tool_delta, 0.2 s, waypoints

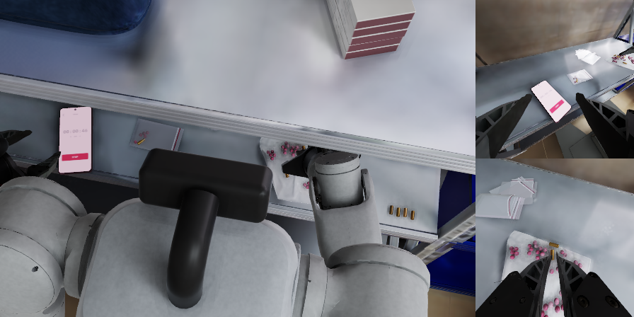R 152 1209 452, -11 83 55, 98 0 20, 13. L -390 1093 422, 46 59 66, 82 0 -57, 82. Camera 1232, 0 94 34, 100 0 0

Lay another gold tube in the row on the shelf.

R501497505500500500499
